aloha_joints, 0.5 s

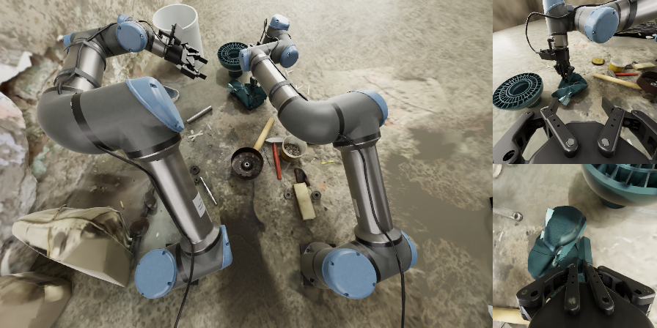R joints -71 -151 -39 -77 109 -38, 839 -19 55, -5 31 -95, 84 -51 -21, 11. L joints -69 -132 -59 -104 39 120, 764 189 214, 3 -82 -57, -100 -3 0, 88. Camera 77 14 769, 40 0 -92, 0 -100 0
[-1.203, -2.304, -1.027, -1.818, 0.679, 2.098, 1.00, -1.235, -2.635, -0.682, -1.337, 1.897, -0.667, 0.13]

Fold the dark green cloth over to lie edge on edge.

[-1.203, -2.304, -1.027, -1.818, 0.679, 2.098, 1.00, -1.271, -2.544, -0.749, -1.389, 1.970, -0.576, 0.00]
